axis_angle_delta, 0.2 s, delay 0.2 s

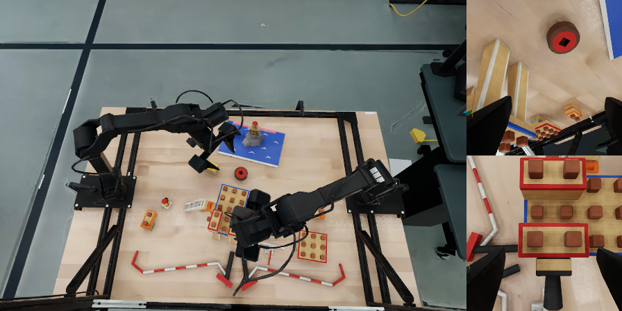R -146 -5 200, 12 48 -87, 97 -23 1, 69. L 80 55 171, -21 -48 -85, 75 -63 17, 73. Camera -307 13 1034, 42 1 -91, 2 -100 0

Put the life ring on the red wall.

right position: 0.0 0.0 0.0; gripper: 6.9
left position: 1.1 -1.3 -2.1; rotation: 0.73 0.64 -0.25 3.1; gripper: 7.3
